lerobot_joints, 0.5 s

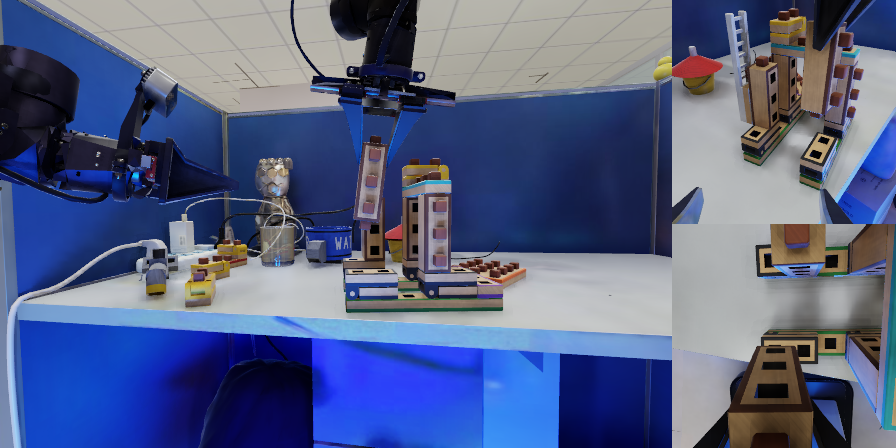R joints 37 106 106 -73 4 38, 337 -68 192, 24 12 -96, -2 -99 -13, 31. L joints -12 83 22 50 50 11, 306 111 156, 47 -87 -13, -88 -48 -1, 56. Camera -54 -23 124, 100 1 -4, 1 -100 -1
{"right_j1.pos": 37.2, "right_j2.pos": 105.6, "right_j3.pos": 106.0, "right_j4.pos": -73.1, "right_j5.pos": 3.8, "right_j6.pos": 38.1, "right_grip.pos": 36, "left_j1.pos": -11.5, "left_j2.pos": 83.2, "left_j3.pos": 22.0, "left_j4.pos": 50.1, "left_j5.pos": 50.1, "left_j6.pos": 11.0, "left_grip.pos": 63}

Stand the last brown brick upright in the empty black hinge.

{"right_j1.pos": 38.6, "right_j2.pos": 105.4, "right_j3.pos": 100.0, "right_j4.pos": -69.6, "right_j5.pos": 9.2, "right_j6.pos": 37.4, "right_grip.pos": 20, "left_j1.pos": -11.5, "left_j2.pos": 83.5, "left_j3.pos": 21.5, "left_j4.pos": 49.6, "left_j5.pos": 51.2, "left_j6.pos": 11.2, "left_grip.pos": 64}
